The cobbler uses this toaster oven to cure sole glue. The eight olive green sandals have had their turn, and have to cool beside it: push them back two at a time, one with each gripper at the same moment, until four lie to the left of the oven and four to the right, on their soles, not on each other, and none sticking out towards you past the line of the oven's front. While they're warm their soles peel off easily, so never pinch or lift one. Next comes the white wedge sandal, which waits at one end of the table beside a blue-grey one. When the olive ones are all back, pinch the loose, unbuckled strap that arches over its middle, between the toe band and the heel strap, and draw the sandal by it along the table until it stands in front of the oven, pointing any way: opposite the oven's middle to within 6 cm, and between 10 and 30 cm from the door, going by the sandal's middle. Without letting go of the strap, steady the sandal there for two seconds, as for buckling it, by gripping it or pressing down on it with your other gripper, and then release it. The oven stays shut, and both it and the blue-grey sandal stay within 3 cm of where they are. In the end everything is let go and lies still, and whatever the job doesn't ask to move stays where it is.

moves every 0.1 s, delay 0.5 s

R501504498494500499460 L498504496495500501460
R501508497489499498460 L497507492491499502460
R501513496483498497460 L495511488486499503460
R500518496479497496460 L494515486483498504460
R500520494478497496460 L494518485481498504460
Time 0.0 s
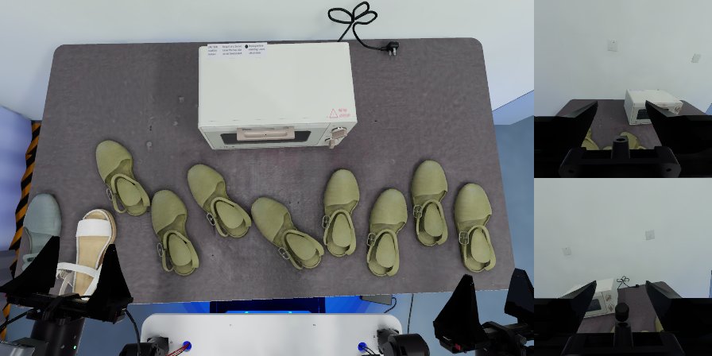C580 R576600232497487599598521506088 L430604240512504599599489489088

R500520494478497496475 L494518484481498504473
R500520494478497495494 L493518484481498504492
R500519493477497495500 L492518484481498504500
R501519493478498495500 L492517484481498505500
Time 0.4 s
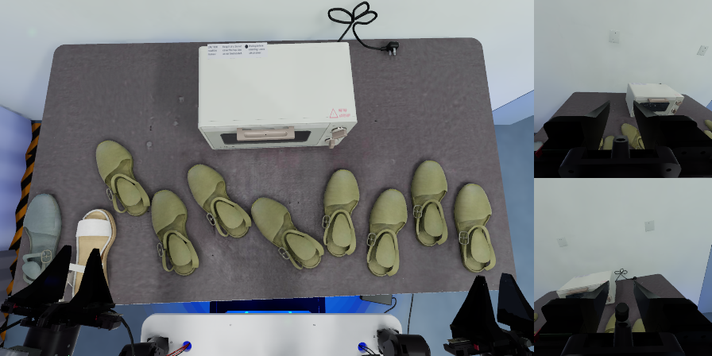C580 R577604230496505600598518503026 L429606236510519598599489492027

R502519492478498495500 L493517483482498505500
R504518492478498495500 L492516483482498505500
R504517492478498495500 L492516483482498504500
R503516493480498495500 L493515484483499504500
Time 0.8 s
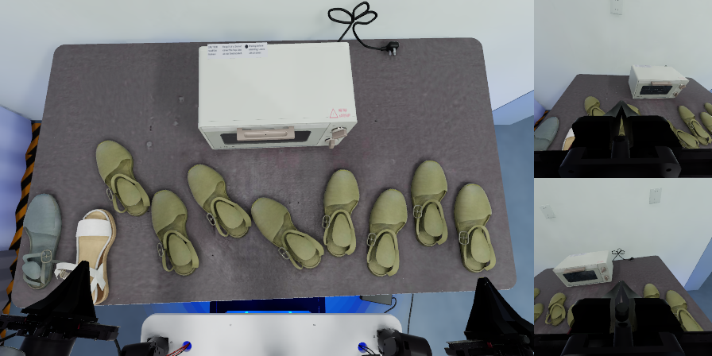C580 R578610228494533594599513501000 L427612231507542590599491496000

R503514493483499495500 L494513486485499504500
R503511494486499496500 L494510489488499503500
R503506497492500498500 L496506493493499502500
R502505498494500498500 L497504494495499502500
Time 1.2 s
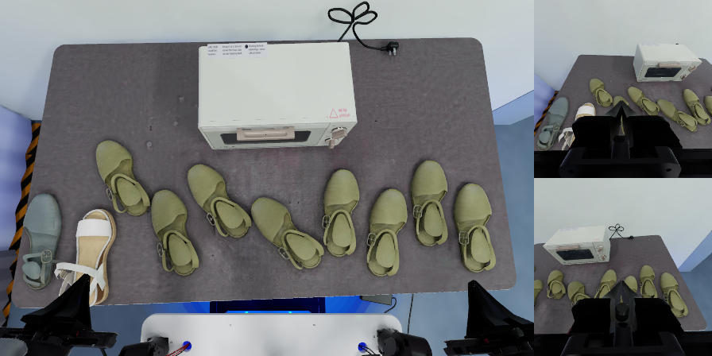C580 R578616225494558581600508502000 L425617225504562578600494500000

R502504498493499498500 L497504494494499502500
R502505498492499497500 L496505494493499502500
R502506497491499497500 L496506493493499502500
R503505497492500498500 L496505493493500503500
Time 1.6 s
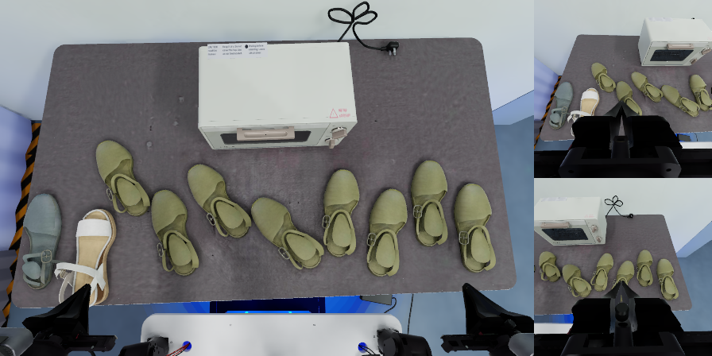C580 R579620223496571570600504502000 L424621221502573568600496501000

R502503498495500498500 L497503495495500502500
L498502498
hold
R501499501
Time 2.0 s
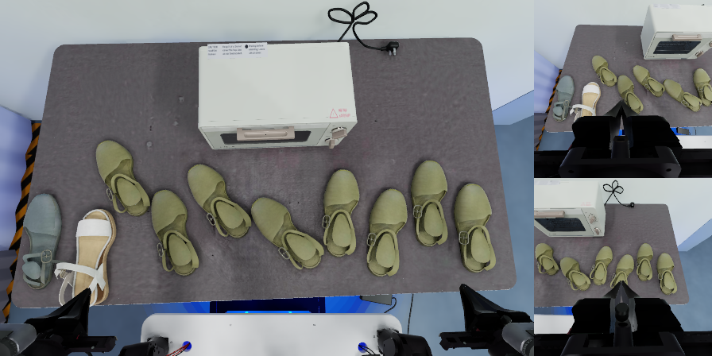C580 R579623222497578562600502503000 L423623218500579561600498503000

R501499501
hold
hold
hold
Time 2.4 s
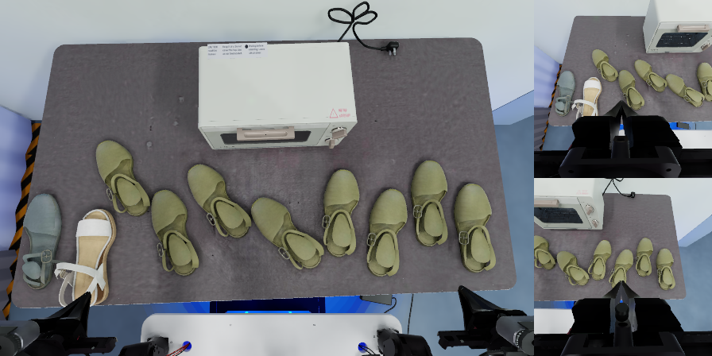C580 R580624221498581558600501503000 L423624217499582558600499503000

hold
hold
hold
R494507508 L495506512502497501500
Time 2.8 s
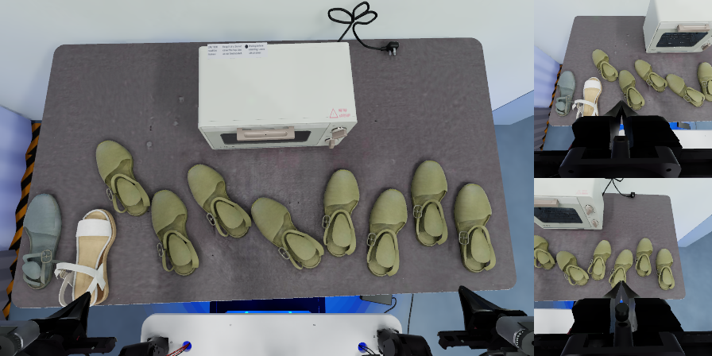C580 R580624222498581558600500503000 L422624217499582558600500503000

R488514515502499500500 L491513525503494501500
R490513514 L491511525503494500500
R490511514503500501500 L491510527504494500500
R487514517503499501500 L490512530504493501500
R485518519 L488514535505491501500
R490512515503500500500 L491509526504493500500
R490512515 L491509526504494500500
R487514517503500501500 L489511530505493501500
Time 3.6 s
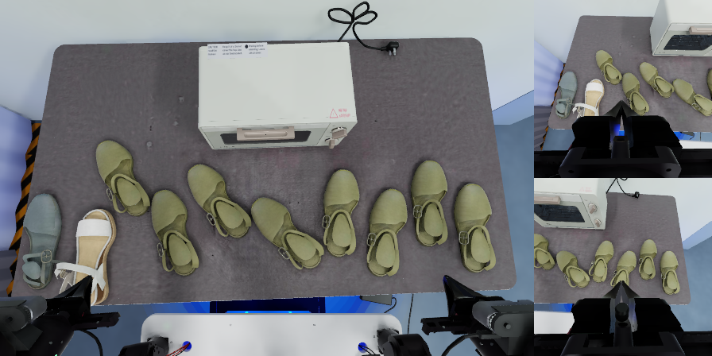C580 R576628226497581559600500506000 L419628224495581558600501508000

R485518519503499501500 L487515535505492501500
R490512514 L491510526504494501500
R490511515503500500500 L491508526505493500500
R487515517503500500500 L489511530504492500500
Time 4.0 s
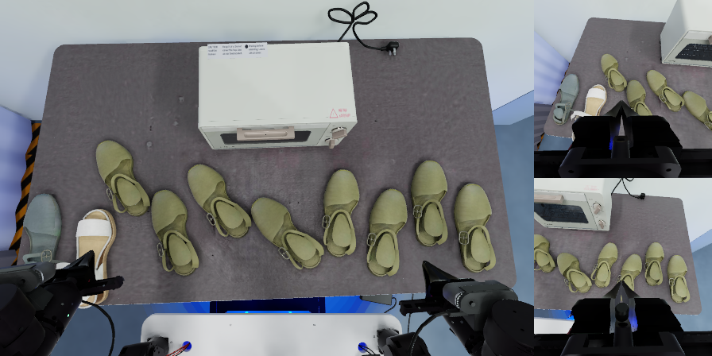C580 R570634232495579561600500508000 L415634235488579561599501517000

R485519519503499500500 L488515535504492501500
R489512514 L491510525504494501500
R490512514503500501500 L491510525505494501500
R489517516503499501500 L490513529505492501500
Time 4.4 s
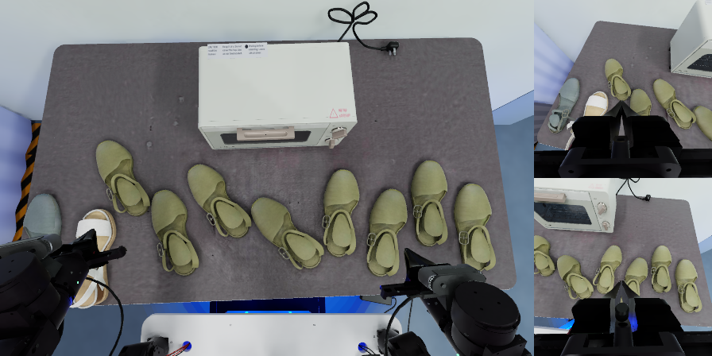C580 R565640236493578562599500510000 L411640244483577561597502524000

R487522517 L488518533504491501500
R490514513503499500500 L492511524504494500500
R492515511503499500500 L492514522504494500500
R492520512503499500500 L491520524505493501500
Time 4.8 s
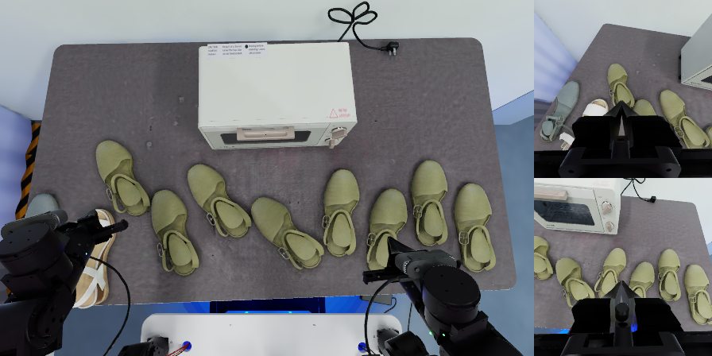C580 R560646242492576564599500512000 L407645254477575562595502532000

R491525512503499500500 L490526526504491501500
R493517510503499501500 L494517520504493501500
R495513508503499501500 L495514515504494501500
R495513506 L496515512504495500500
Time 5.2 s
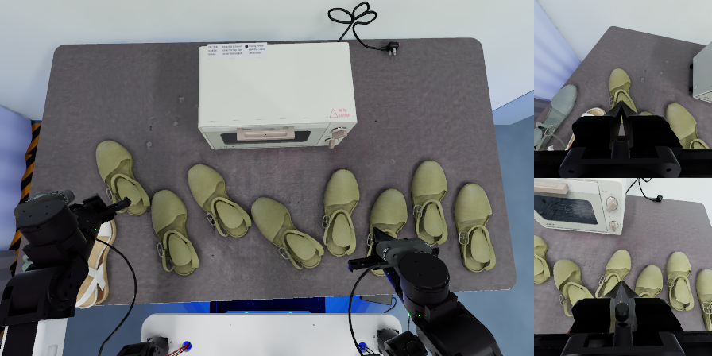C580 R556653246491575565599500514000 L403651264471573562592502540000

R496514505 L496517511503496500500
R496511504502499500500 L497513510502496500500
R497508504 L498509508502496501500
R498507503 L498508506502497501500
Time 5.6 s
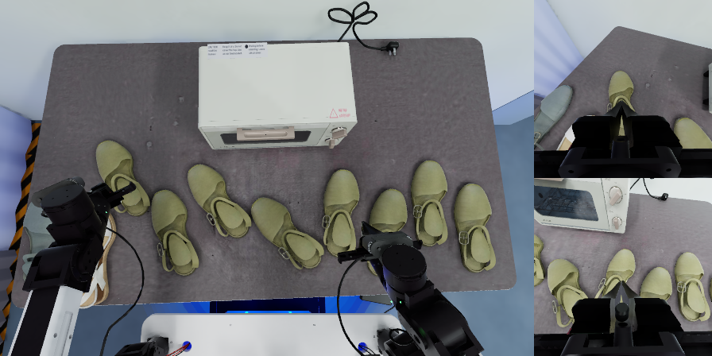C580 R553662250489573567599501515000 L400660271464570562588502548000

R499506503 L498507506502498500500
R499506502501499499500 L498507505502498500500
R499506502 L498507505
R499506502 L498508505501497500500
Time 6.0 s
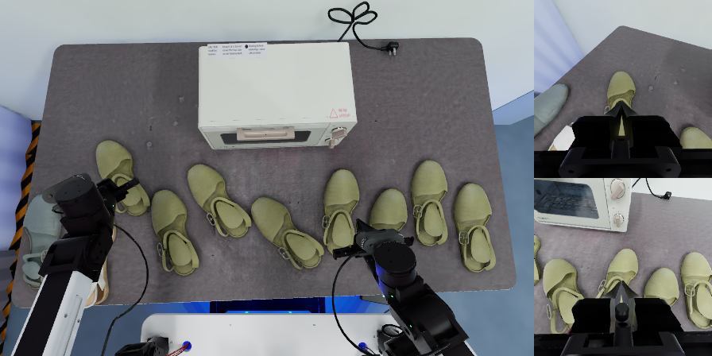C580 R551666251488573568599501516000 L399666274462569562586501552000

R499504502 L498506504
R500502501 L499503502
hold
hold
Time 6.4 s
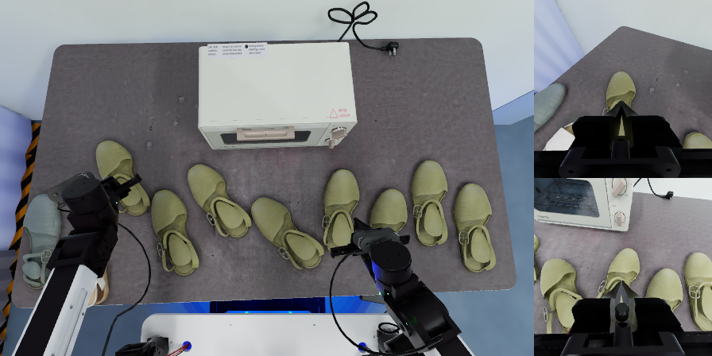C580 R551668252488572568599501517000 L398668275460568562585501553000

hold
hold
hold
hold
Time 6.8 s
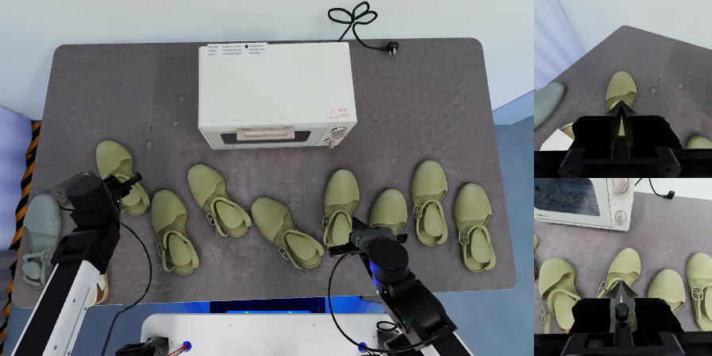C580 R550670252488572568598500517000 L398670276459568561584501555000

hold
hold
R499515498500501500500 L501515499500498500500
R497530496500502500500 L502530499500497500500
R496537494500504501500 L502538499500496500500
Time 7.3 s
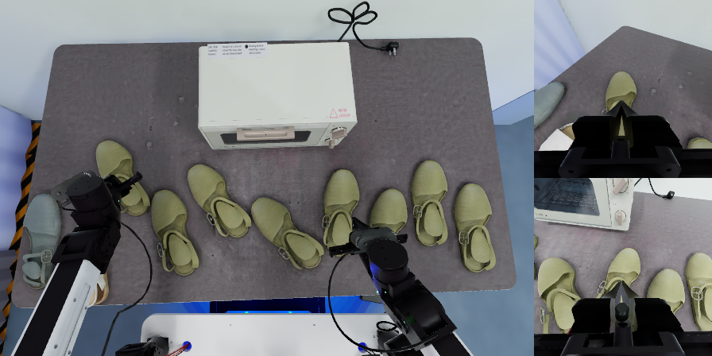C580 R551670252488572569598500517000 L398670277459567561583501555000

R497520498502503502500 L500521501501497500500
R499517504502502502500 L498519504
R500523508 L497526506
R504521517501500501500 L488524511501501501500
R506510527502499501500 L479515516501502500500
R513509528499497500500 L476515514498505500500
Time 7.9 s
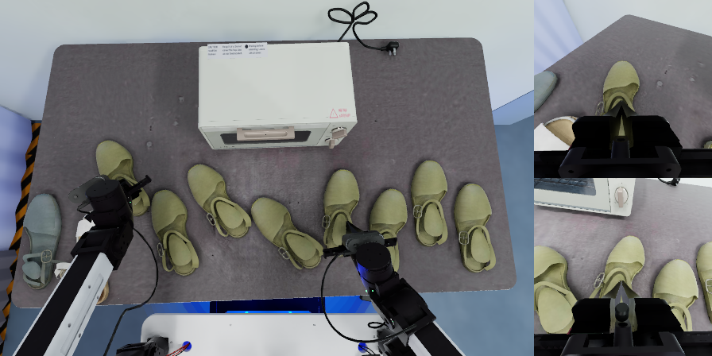C580 R550682249490573567599499516000 L399682275457568559581502558000

R518508527498496500500 L478515512496507500500
R517507519498496499500 L485514507495507500500
R516508519498496499500 L486515507495507499500
R518509523497496499500 L483516510495507499500
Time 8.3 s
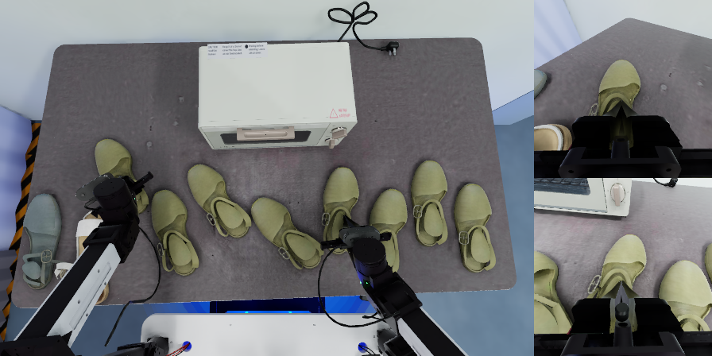C580 R550686256490569572599500514000 L395686281455563563581499559000

R519509525498497499500 L481516510496507499500
R518510525498497499500 L482516510496507499500
R517511527498496499500 L482517511495507499500
R516511526497496499500 L482517511495507499500
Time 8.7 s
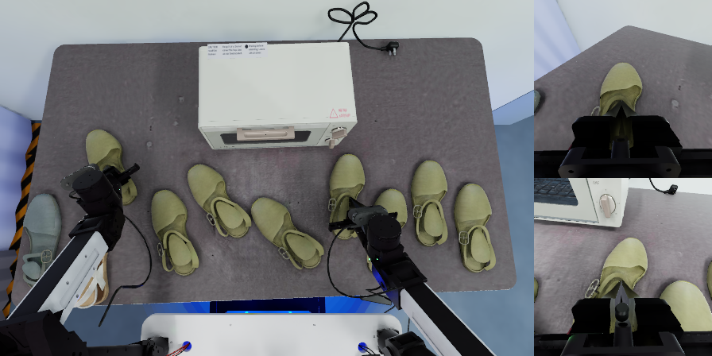C580 R556687269486567573598501518000 L385686288457561567584499554000

R514512526497496500500 L482518511495507499500
R513512527497496500500 L482518511495507499500
R513513526497497500500 L483519510495507499500
R511514526497497500500 L484519511496507499500
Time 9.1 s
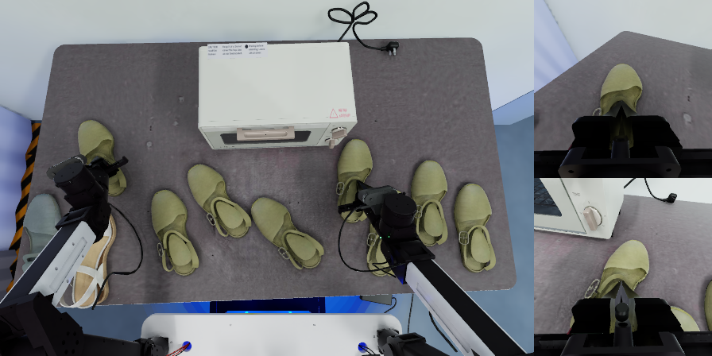C580 R562686282483565574598500522000 L377686295461558572588499548000

R510514528497497500500 L483519512496507499500
R509515526497497501500 L484519511496507499500
R508516526497497501500 L484520511496507499500
R507517528497497501500 L483520512497506499500
